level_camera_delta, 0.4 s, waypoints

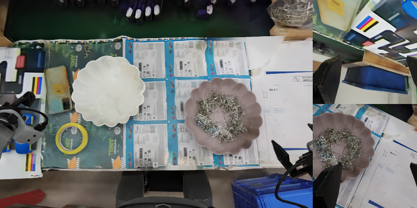R 295 498 28, -24 61 76, 88 -19 43, 80. L -402 582 126, -26 76 60, -81 17 -56, 79. Camera 697, -3 98 20, 100 3 0

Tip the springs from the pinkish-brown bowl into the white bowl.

R512513514504480460500 L500500500500500500501
